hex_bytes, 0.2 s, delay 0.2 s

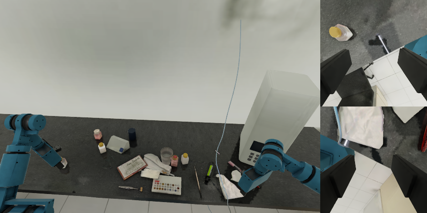R 416 719 378, 1 100 0, 90 -1 43, 50. L -495 639 461, 3 99 16, 85 5 -52, 64. Base. Camera 802, 0 55 83, 100 -1 0

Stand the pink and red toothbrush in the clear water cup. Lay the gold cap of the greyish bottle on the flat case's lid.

8008008008008008004F98008008008008008001C18707CA80C
